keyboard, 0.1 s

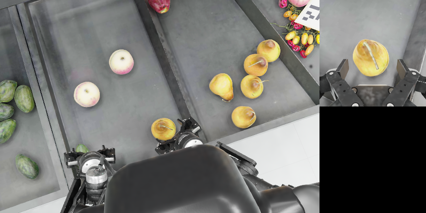R 27 1246 197, -42 79 45, 73 -1 68, 87. L -224 1241 137, -25 86 44, -97 -22 -12, 87. Camera 1309, 0 98 22, 100 0 0

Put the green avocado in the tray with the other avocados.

R> a2 f5 w2 L> a2 f7 w6
